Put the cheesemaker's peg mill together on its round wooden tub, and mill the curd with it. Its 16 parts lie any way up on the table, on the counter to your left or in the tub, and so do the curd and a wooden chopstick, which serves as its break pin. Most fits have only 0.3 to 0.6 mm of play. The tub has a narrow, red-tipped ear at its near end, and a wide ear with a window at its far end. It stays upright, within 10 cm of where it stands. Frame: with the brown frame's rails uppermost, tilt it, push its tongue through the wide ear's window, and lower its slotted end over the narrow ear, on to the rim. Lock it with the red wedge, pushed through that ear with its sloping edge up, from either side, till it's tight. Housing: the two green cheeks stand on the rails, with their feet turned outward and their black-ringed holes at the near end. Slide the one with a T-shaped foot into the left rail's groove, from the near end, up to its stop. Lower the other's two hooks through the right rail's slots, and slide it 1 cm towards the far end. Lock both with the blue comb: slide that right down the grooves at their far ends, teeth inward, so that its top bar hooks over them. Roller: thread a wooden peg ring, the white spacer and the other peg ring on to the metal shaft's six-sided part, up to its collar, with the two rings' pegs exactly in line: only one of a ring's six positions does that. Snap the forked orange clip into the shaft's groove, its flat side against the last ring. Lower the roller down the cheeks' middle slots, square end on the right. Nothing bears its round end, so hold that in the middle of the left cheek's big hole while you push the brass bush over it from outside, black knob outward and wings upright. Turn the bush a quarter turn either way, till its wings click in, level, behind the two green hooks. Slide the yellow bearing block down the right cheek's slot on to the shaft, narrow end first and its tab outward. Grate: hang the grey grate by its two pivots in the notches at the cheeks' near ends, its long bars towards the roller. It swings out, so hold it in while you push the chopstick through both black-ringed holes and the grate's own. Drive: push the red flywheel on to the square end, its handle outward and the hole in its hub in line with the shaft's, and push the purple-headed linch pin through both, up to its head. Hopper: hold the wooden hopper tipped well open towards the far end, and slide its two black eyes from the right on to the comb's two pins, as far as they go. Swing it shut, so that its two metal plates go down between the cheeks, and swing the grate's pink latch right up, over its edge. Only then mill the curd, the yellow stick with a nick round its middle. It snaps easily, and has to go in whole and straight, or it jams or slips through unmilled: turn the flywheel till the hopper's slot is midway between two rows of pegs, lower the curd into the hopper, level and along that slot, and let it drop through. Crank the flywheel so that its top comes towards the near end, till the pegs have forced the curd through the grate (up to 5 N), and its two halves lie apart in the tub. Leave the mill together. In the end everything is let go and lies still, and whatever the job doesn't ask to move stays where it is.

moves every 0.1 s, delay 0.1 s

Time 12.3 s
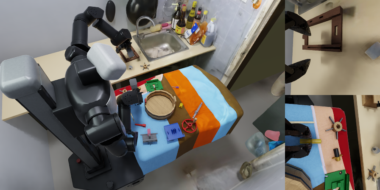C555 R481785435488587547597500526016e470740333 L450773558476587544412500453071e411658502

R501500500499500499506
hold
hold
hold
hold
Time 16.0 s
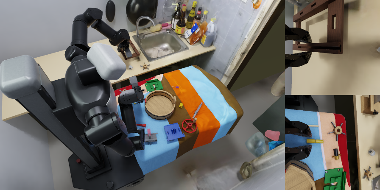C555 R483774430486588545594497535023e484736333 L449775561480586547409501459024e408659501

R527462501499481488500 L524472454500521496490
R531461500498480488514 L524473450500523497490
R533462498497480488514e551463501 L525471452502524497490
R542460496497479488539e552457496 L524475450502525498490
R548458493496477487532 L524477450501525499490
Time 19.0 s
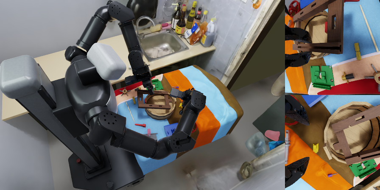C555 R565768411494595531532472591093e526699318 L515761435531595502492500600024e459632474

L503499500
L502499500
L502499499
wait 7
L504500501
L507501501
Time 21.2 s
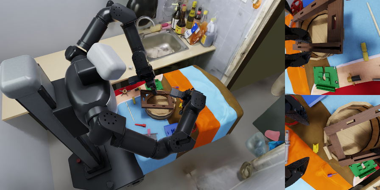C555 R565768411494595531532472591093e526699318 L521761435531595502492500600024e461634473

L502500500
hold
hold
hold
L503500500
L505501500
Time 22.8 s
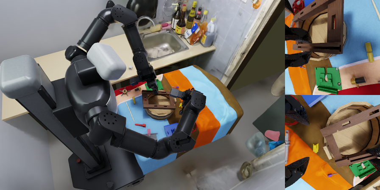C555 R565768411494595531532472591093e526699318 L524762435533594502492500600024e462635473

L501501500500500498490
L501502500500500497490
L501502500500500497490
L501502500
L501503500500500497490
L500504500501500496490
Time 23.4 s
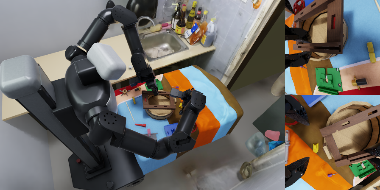C555 R565768411494595531532472591093e526699318 L525763435538593502492501600024e462637474

L500504500500499496490
L500504500500500497490
L499505501500500497490
L499506501500500497490
L499506501500499497490
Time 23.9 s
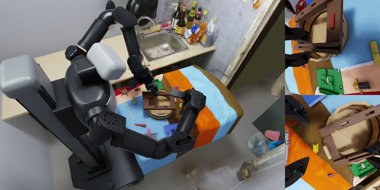C555 R565768411494595531532472591093e526699318 L525765435544590503492501600024e462639476

L499506501501499497490
L498506500501500497490
L498506500e500509505
L497506501500500499490
L498507500500500498490
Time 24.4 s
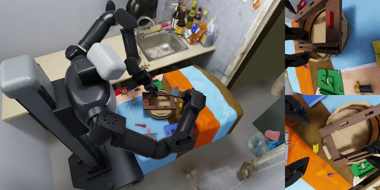C555 R565768411494595531532472591093e526699318 L525766435549587504492500600024e463642477

L498507500
L496506501500499499490
L496505501
L496504501
L497503501
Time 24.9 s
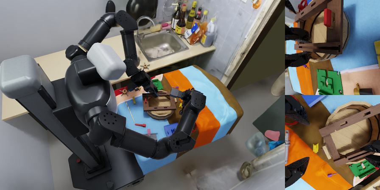C555 R565768411494595531532472591093e526699318 L526768435552585504492501600024e463645478

L497503501
L497503501
L497503501
L497503501
L497503501
L497503501
L497502501
L498502500
L498502500
L498501501
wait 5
L499501500500501500514
L499500500500500500509
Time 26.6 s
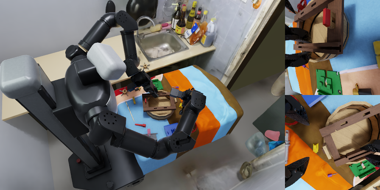C555 R565768411493595531532472591093e526699318 L525768435552585504492501600024e463645478

L499500500500500500508
L504497499
L505497499
L505497499
L505497499
L505497499
L505497499
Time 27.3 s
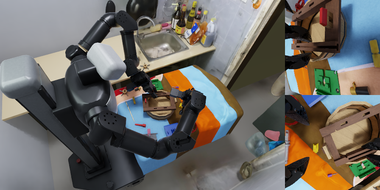C555 R565768411493595531532472591093e526699318 L524769435551586504492500600032e463645478

L504498499
L502498499
L502498499
L502498499
L502499499
L502499499
L502499499
L502499499
L502499499
L501499499
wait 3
R493494497499499501500 L497494499
R487488494498498502500 L494489499
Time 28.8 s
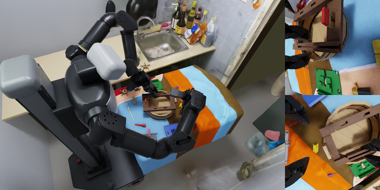C555 R565768411493595531532472591093e526699318 L525769435552586504492501600032e463645478

R476480490498497503492 L489482499
R469476486498496504492 L485478499
R460477483497495506484 L488472509496494502500
R455480480496495507488 L491469518492488503500
R448485477496494508475 L498471518492489501500
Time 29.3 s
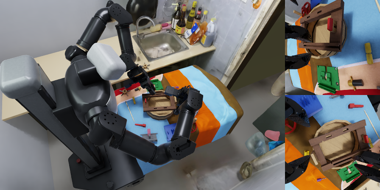C555 R549758404483595525529480594082e526698309 L519758437549587503486504599032e455638482

R445489475495493508480 L499478513494492501500
R443497474495493509477 L500489507497496501500
R443502475496493509486 L501496502
R449509476496494508492
R454513478496494507500
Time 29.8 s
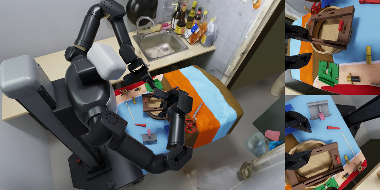C555 R521756392466593515520491598053e523698299 L519751441548588502477511597032e445634486

R457519479496495507500e495499487
R460522481496496507500e496499489
R471520484497497505500
R479516489498497503500
R489509494
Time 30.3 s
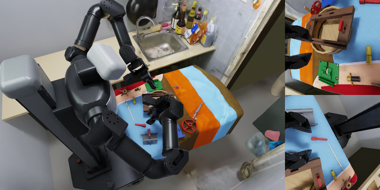C555 R503764383456589507513498599052e520700294 L519751441548588502477511597032e445634486

R496503498
hold
hold
R499509499499502496493
R498517499498503492493
R494526497498503488487
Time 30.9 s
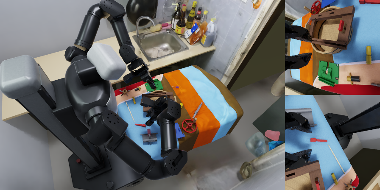C555 R502768382460591507515499599049e519701293 L519751441548588502477511597032e445634486

R494531496497504486491
R490527496498503491494
R489521498499501496500
R493517499
R494516500
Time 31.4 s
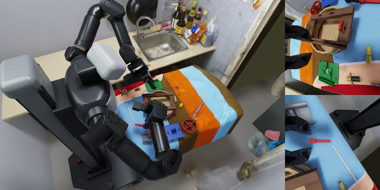C555 R500780382476597506520499598039e517705293 L519751441548588502477511597032e445634486

R496513500
R496511499
R498506499
R499502499
R500500500500500500461
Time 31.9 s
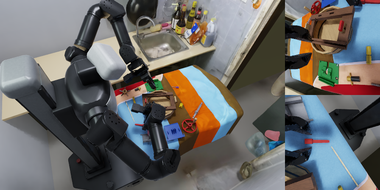C555 R499785382476597505520500598039e516707294 L519751441548588502477511597032e445634486

R500500500500500500461
R500501500500500500471
R500501500500500500486
R500500500500500500486
R500500500500500500486
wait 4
R500494500 L498502498496502499500
R500489500 L496503497492504498500
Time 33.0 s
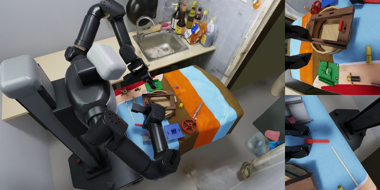C555 R498785382475597505520500598016e516706294 L519751441548588500478512597032e444635487

R503476501 L490507497485508498524
R505467501 L487509495479511497524
R510461509500498499490 L485512499477511497540
R513460515500497500490 L485512498476512497532
R517458523501496499490 L485513498476512498534
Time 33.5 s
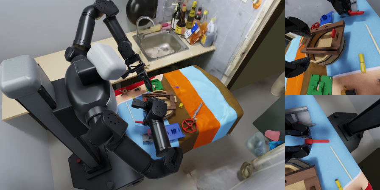C555 R499774382474597503518501598016e518703294 L514754436550580466496541591058e432641494

R519458524501496498490 L485514498477511498522
R519459527501496498490e520476527 L486514498479511498513
R520462527501496498490e520471528 L485515497479511498505
R527469532500494498490 L490512498484508498500
R529474537500493499490 L493510499490506499500
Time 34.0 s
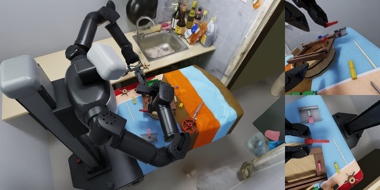C555 R508753395475597502509501600016e527694309 L506759433540551424518577562093e432655498

R530492541501494499490 L498504498495503499500
R530508541501494499490e506484542 L501503499
R525523535500494500490e503486540
R525528528499495500490
R515528520499496501490
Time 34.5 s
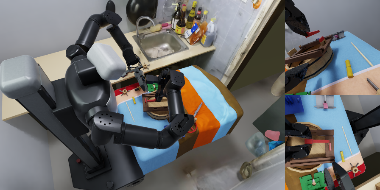C555 R520754414475597500496499600016e530688328 L505761433538546420521580556093e435659498

R509525515
R499519507e498498511
R493514501499499500490e501496503
R496506498
R499502500
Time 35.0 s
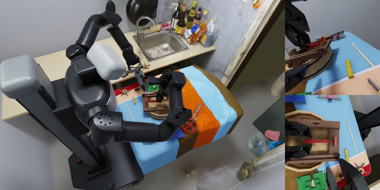C555 R522764419474597498493500600016e529689337 L505761433538546419521580556093e435659498

hold
hold
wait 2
R497499499
R494500499501500500490
R495500499
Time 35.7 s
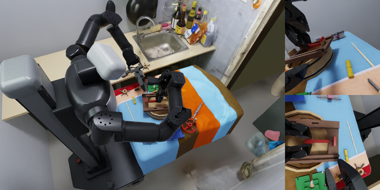C555 R521764419475597498492500600016e529689337 L505761433538546419521580556093e435659498

R496501498
R495501498e502494497
R495501499e503493498
R497500498
R497500499
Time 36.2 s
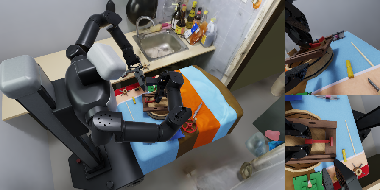C555 R519765419474597499492499600016e529688336 L505761433538546419521580556093e435659498

R497500499
R497500499
R496500499
R498500499
hold
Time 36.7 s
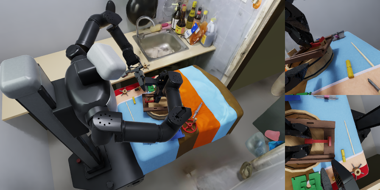C555 R517765419475597499492499600016e529687336 L505761433538546419521580556093e435659498

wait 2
R496501499501500500509
R492501499
R490501499
R490501499
R493501499
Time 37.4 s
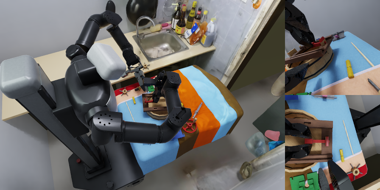C555 R515765419475597500492498600016e530688335 L505761433538546419521580556093e435659498

R494501499
R494501499
R492501499
R490501499
R490502499e501497501
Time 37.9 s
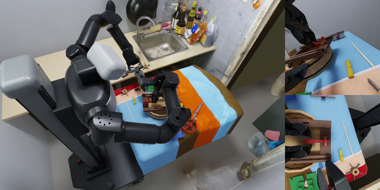C555 R514765419476597500493498600016e530688334 L505761433538546419521580556093e435659498

R492501500e501496501
R497500500
R497500500
R497500500
R497501500
R497501500
R498500500
R498500500
R498500500
R498500500
R498500500
R498500500
R498500500500500500514
